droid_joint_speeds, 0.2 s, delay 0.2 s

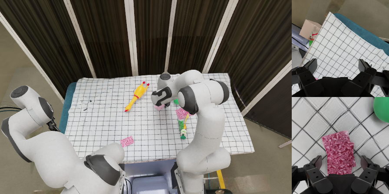R joints 3 25 11 -131 -10 154 20, 505 -109 23, -1 1 -100, -68 -73 0, 80. L joints 29 -41 20 -150 14 110 -128, 210 521 315, 0 0 -100, 84 54 0, 85. Camera -198 30 1210, 54 -1 -84, -3 -100 0

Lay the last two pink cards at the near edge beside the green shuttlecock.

[0.01, 0.05, -0.01, 0.02, -0.02, 0.04, 0.02, 0.06, 0.00, 0.00, 0.00, 0.00, 0.00, 0.00, 0.00, 0.00]
